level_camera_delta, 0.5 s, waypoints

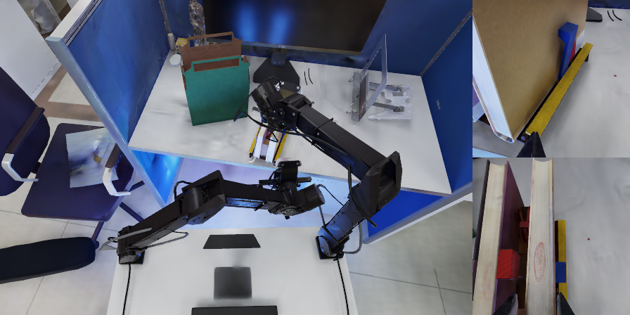R 152 666 538, 23 74 63, 93 2 -37, 29. L 161 794 436, -8 24 97, 100 1 8, 0. Camera 858, 1 86 50, 100 -1 0

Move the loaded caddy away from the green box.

R497487485497500499501 L490490502506494500501
